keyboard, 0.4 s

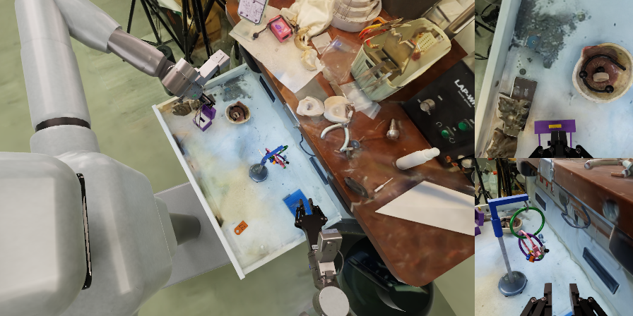R 204 737 50, -8 34 94, 100 0 8, 20. L -103 813 415, 21 96 19, 73 -2 -69, 0. Camera 924, 0 97 25, 100 0 0

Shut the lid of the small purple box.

L> d13 f37 w13
